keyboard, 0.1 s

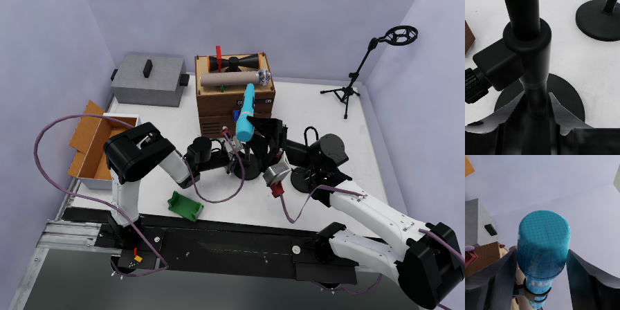R 50 504 397, -96 -21 20, 24 -96 13, 47. L 68 777 476, 93 14 34, 34 1 -94, 17. Camera 849, 2 85 53, 100 -2 0

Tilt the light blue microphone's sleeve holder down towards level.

R> f3 s1 i1 x46 L> x17
